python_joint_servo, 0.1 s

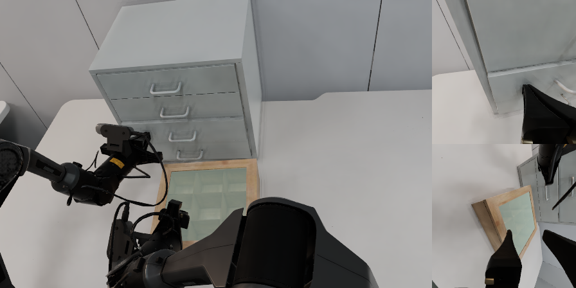R joints 83 112 -63 -61 57 47, 190 45 154, 72 5 -69, 67 -26 69, 61. L joints -24 118 -40 -10 -55 5, 449 189 136, 94 -16 -30, -17 -99 -1, 0. Camera -123 -197 779, 63 23 -74, 14 -97 -18
right.servo_j([1.441, 1.947, -1.103, -1.059, 0.999, 0.826])
right.gripper.move(0.061)
left.servo_j([-0.417, 2.060, -0.690, -0.169, -0.952, 0.082])
left.gripper.move(0.000)

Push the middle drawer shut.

right.servo_j([1.536, 1.982, -1.057, -1.202, 1.040, 0.819])
left.servo_j([-0.394, 2.077, -0.739, -0.135, -0.936, 0.068])
